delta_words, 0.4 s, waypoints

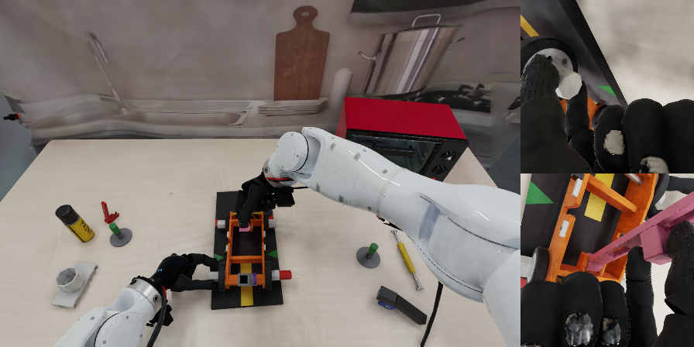R -62 569 373, -63 31 -71, 16 -84 -52, 8, tips 2 -129 193, 14 -144 166, -4 -127 90, 6 -125 86, 10 -127 69. L -124 654 278, 87 48 -6, -7 25 97, 17, tips -18 144 188, -17 165 179, -11 134 94, -1 132 79, 10 126 67. Camera 699, -1 73 68, 100 2 0

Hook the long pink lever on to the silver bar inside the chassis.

R left 1 down 11 near 17 tipaway 16 close 8i500500500m500500500l500500500 L right 0 tipaway 0 close 17t500500500i500500500m500500500
